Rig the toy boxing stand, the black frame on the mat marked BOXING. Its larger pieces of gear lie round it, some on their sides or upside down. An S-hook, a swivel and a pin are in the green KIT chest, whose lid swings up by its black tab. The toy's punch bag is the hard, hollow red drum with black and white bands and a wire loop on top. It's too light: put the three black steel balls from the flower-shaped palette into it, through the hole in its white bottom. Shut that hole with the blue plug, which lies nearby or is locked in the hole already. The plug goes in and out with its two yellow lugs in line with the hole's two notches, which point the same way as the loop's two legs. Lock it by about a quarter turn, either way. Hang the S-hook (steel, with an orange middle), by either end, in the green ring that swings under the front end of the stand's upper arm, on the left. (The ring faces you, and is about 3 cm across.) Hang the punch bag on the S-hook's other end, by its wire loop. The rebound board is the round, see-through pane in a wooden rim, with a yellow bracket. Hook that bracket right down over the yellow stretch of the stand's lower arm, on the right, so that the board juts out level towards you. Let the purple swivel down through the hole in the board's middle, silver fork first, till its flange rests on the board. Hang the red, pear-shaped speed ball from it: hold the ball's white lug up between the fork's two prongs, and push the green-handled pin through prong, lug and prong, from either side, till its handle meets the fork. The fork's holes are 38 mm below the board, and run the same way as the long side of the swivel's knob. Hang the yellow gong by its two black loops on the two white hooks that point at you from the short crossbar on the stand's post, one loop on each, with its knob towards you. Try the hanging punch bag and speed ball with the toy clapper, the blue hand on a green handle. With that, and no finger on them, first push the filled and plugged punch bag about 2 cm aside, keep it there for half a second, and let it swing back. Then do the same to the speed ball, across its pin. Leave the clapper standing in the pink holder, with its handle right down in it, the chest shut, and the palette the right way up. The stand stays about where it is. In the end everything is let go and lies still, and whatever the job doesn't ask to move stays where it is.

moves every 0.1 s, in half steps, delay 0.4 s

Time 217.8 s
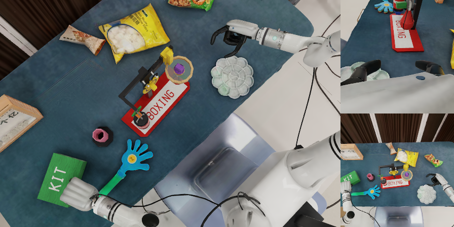C579 R545737355434548442431493572059e625657334 L423755235482598510417479551031e474673179

L504504500
L504504500
L507496499
L509486500
L508462497
L509442495
L523458507502502492530
L539482516501508479530
L550500524500512471515
L553504528500514471505
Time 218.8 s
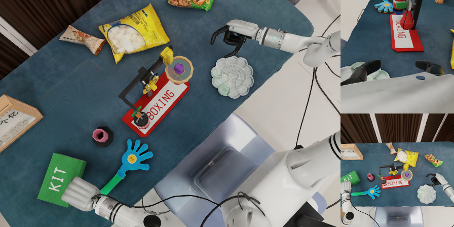C579 R545737355434548442431493572059e625657334 L426752235483598509417481552031e473671178

L554506526500514471500
L545502522501510476500
L533500518500508482500
L519498511500504491500
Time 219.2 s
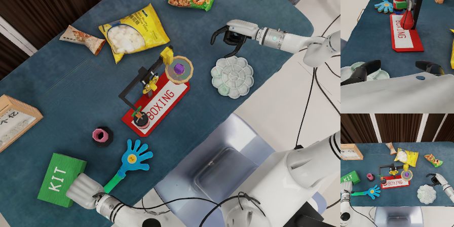C579 R545737355434548442431493572059e625657334 L436748238500599510418494558056e470661176

L515498510500504491500
L517500510501504489500
L517498510500504491500
L514498507499504493500
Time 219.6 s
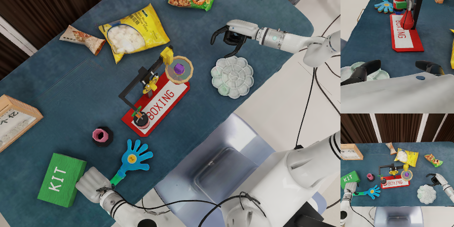C579 R545737355434548442431493572059e625657334 L445749242516598509423507563056e468655177

L512498508501502494500
L510498507501502494500
L512498508501502494500
L512496508501502494500
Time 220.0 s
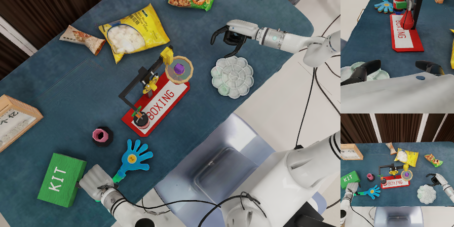C579 R545737355434548442431493572059e625657334 L448750244522597508425512565056e467653178

L508498506
L502498505
L498498504
L499498502
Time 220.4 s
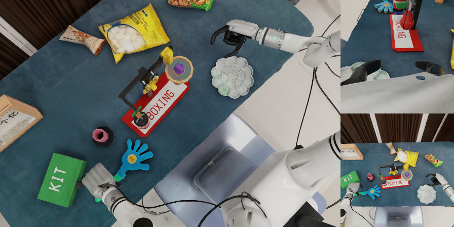C579 R545737355434548442431493572059e625657334 L451750245528596507427516567056e467651178

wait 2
L501504503
L504512502
L506528501
L510540503502502501500
L513542502
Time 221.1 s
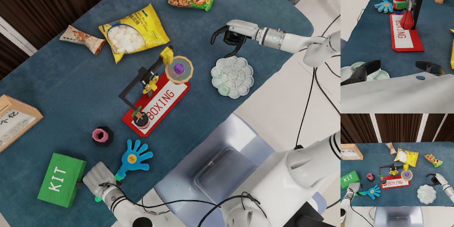C579 R545737355434548442431493572059e625657334 L452750246529595507428517567056e467651179

L514538502
L512532503
L510528503
L506518501
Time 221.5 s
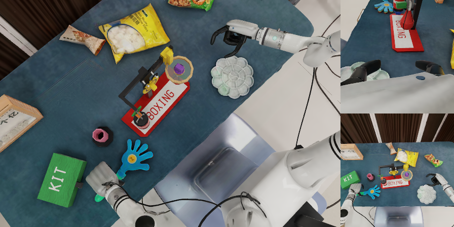C579 R545737355434548442431493572059e625657334 L453756246529595508427516567056e468657179

L504510500
hold
hold
L498500499499502502460
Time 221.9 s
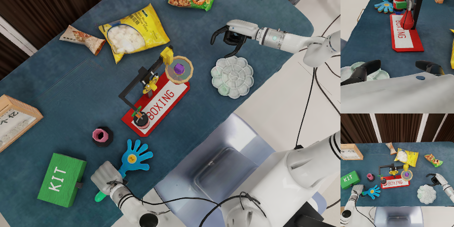C579 R545737355434548442431493572059e625657334 L455761247529595508428516567056e469662179

L498500499499502502460
L498500499499500502465
L498500499500500500473
L502500501500500500473
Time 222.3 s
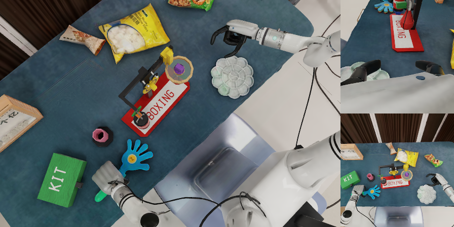C579 R545737355434548442431493572059e625657334 L456763247529595508428517567047e469663180

L500500500500502500473
L500484500
L500468500
L497448501
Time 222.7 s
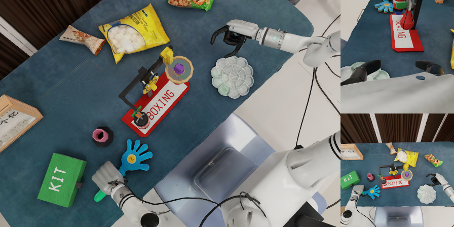C579 R545737355434548442431493572059e625657334 L455763246529595508428516567032e469663179

L495434502
L493456501
L494486499
hold
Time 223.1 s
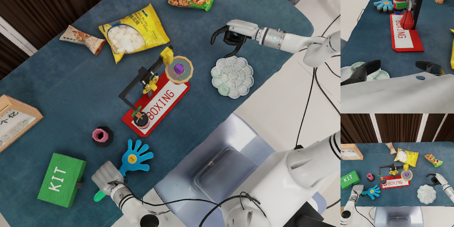C579 R545737355434548442431493572059e625657334 L456759247529595507429517568032e469660179

hold
hold
L502482510495508493490
L502464519491518487490
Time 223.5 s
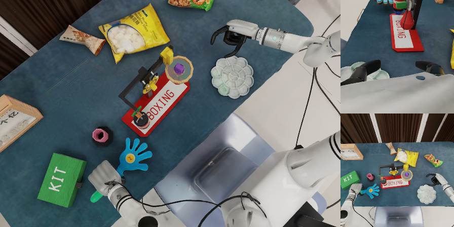C579 R545737355434548442431493572059e625657334 L455752247529595508429516568032e467652179

L499450535494522486490
L500450538494520486490
L499468524497510492490
L497488505
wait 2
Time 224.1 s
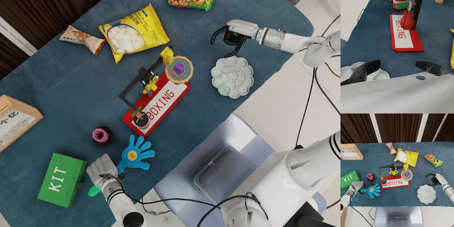C579 R545737355434548442431493572059e625657334 L457745251538592498439527575032e466641183

hold
L506502514
L511502528499500497490
L507500521
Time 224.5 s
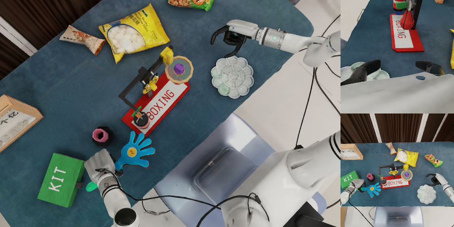C579 R545737355434548442431493572059e625657334 L456742253540592497442528576032e466636186

L506502516
L507502517
L505500513
L503502512
L503502512
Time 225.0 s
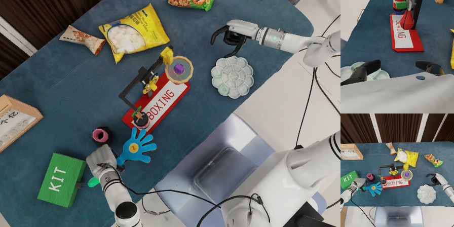C579 R545737355434548442431493572059e625657334 L458742257541591496442529576032e466636189

L505502513
L503502512
L505502513
L505500513
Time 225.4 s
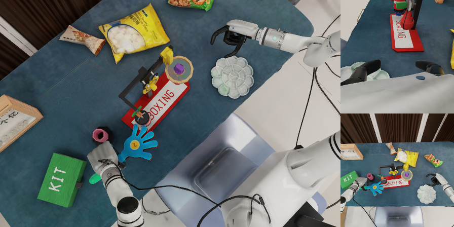C579 R545737355434548442431493572060e625657334 L458743259541591496442529576032e465636192

L503500508
hold
hold
hold
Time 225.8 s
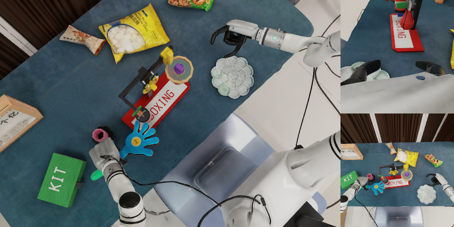C579 R545737355434548442431493572060e625657334 L460743263541591496442529576032e465637195

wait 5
L496500489
L493500479
L486496455
L480494439
L485494457
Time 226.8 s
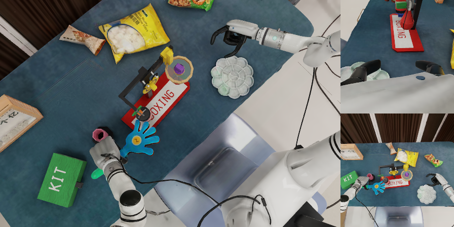C579 R545737355434548442431493572060e625657334 L460743263541591496442529576032e465637195

L509484471493498492490
L534474472486496482490
L541468471482492482490
L544464477482490482490
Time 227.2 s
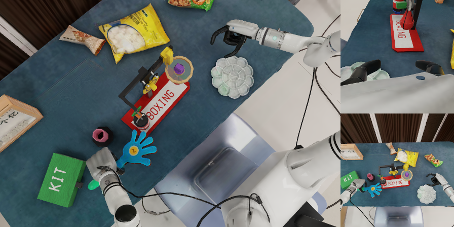C579 R545737355434548442431493572060e625657334 L457743253541591496442530576032e466634188

L550466493484486483490
L549468504486484487490
L551470518487484489490
L550472524488480492490
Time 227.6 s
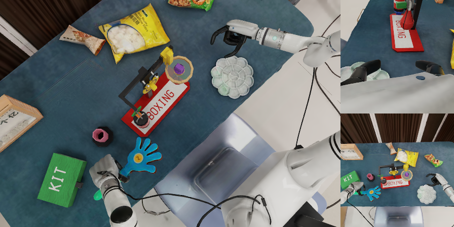C579 R545737355434548442431493572060e625657334 L464738247552585488443544569032e469624192

L554476535489478495490
L560482538488476497490
L540490528494484499490
L537496533496484503490
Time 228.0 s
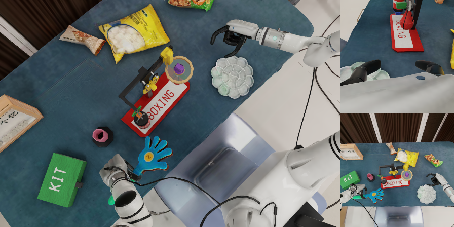C579 R545737355434548442431493572060e625657334 L474732248561578487440557556032e474613205

L544498543494476504490e536504568
L545498540495482502490e535504561
L541506540497480505490
L542514547498474508490
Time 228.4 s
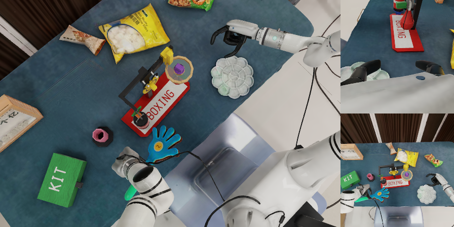C579 R545737355434548442431493572060e625657334 L484729255564577492433560542032e481610217

L541512540499484506490
L534520536501482507490
L533528547504474511490
L532524535501484507490
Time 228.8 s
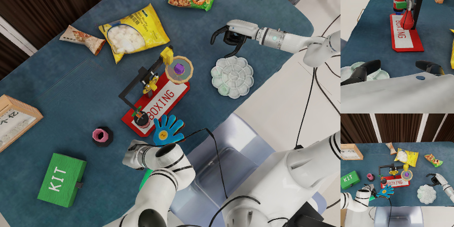C579 R545737355434548442431493572060e625657334 L491730264561579502424559528032e488611229

L525528532501484507490
L515532538506478512490
L519532534505484509490
L510528525504488506490e522540524
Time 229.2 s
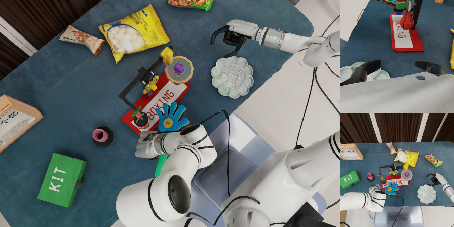C579 R545737355434548442431493572060e625657334 L498734273555582513417553516032e496617241

L502522523504488506490
L501520521504492506490
L503516517503494504490
L501512512501496503490
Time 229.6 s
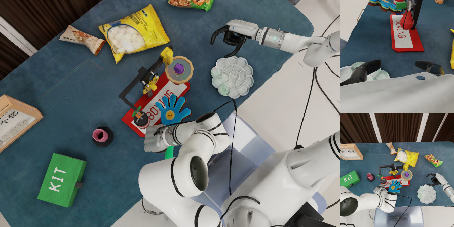C579 R545737355434548442431493572060e625657334 L501739279548585522413548507032e503624248

L499510511501496503490
L500510509503494504490
L500510509503494504490
L500510509
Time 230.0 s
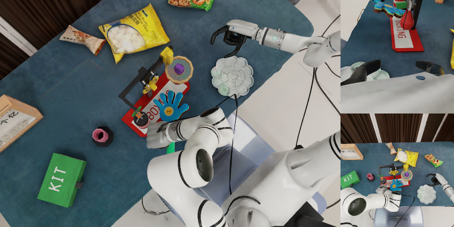C579 R545737355434548442431493572060e625657334 L501743284543586528410544502032e507630252

L499506506502498501490
hold
hold
hold
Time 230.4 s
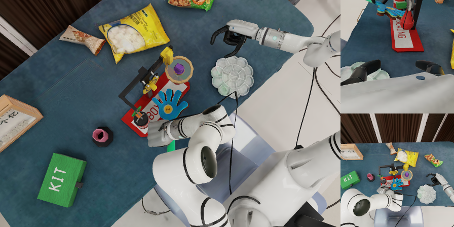C579 R545737355434548442431493572060e625657334 L501745286540586530410543499032e509633253

hold
L506500514
L514498527
L514498518
L512500512
L512500517
